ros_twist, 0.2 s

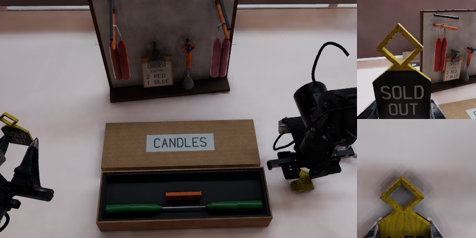R 356 -245 15, 1 1 -100, 15 -99 0, 43. L 309 266 219, 99 -16 0, -16 -99 0, 44. Camera 4 -1 721, 58 2 -82, 2 -100 -1

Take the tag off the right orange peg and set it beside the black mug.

right_twist: {linear: {x: 0.000, y: 0.000, z: 0.000}, angular: {x: 0.00, y: 0.00, z: 0.00}}
right_gripper: {position: 0.066}
left_twist: {linear: {x: 0.000, y: 0.000, z: 0.000}, angular: {x: 0.00, y: 0.00, z: 0.00}}
left_gripper: {position: 0.000}
